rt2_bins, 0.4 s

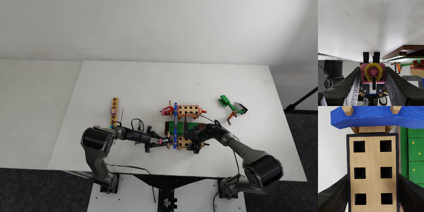R 206 -111 66, 1 34 -94, 100 -3 0, 63. L 210 50 52, -1 -86 -51, 100 -1 0, 35. Camera -81 34 996, 48 3 -88, 4 -100 -1

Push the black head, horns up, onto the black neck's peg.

0 128 128 128 128 128 128 198 128 128 128 128 128 128 255
